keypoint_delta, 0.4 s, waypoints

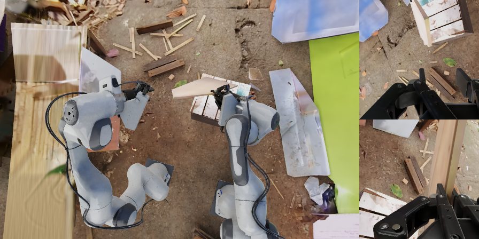R 102 1068 232, -62 63 47, 12 -52 85, 9. L -172 864 184, 47 82 32, -44 53 -72, 46. Camera 1794, -6 99 9, 100 6 0

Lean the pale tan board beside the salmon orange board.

R442532492491460540496467522 L500500500502498503498502497
